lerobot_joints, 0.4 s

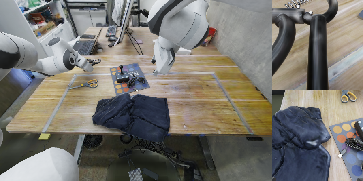R joints 11 1 5 -131 34 134 -52, 499 -53 261, 0 42 -91, 100 0 0, 77. L joints 42 59 -34 -87 23 154 83, 746 398 65, 36 -19 -91, -52 -86 -3, 21. Camera 11 24 616, 69 1 -73, 0 -100 -2
{"right_j1.pos": 11.3, "right_j2.pos": 0.8, "right_j3.pos": 4.7, "right_j4.pos": -130.9, "right_j5.pos": 33.9, "right_j6.pos": 133.8, "right_j7.pos": -52.3, "right_grip.pos": 99, "left_j1.pos": 41.7, "left_j2.pos": 58.8, "left_j3.pos": -34.2, "left_j4.pos": -86.9, "left_j5.pos": 22.6, "left_j6.pos": 154.3, "left_j7.pos": 83.2, "left_grip.pos": 26}

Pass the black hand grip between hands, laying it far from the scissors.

{"right_j1.pos": 11.3, "right_j2.pos": 0.8, "right_j3.pos": 4.7, "right_j4.pos": -130.9, "right_j5.pos": 33.9, "right_j6.pos": 133.8, "right_j7.pos": -52.3, "right_grip.pos": 100, "left_j1.pos": 51.8, "left_j2.pos": 41.2, "left_j3.pos": -46.0, "left_j4.pos": -103.1, "left_j5.pos": 17.7, "left_j6.pos": 147.3, "left_j7.pos": 86.9, "left_grip.pos": 0}
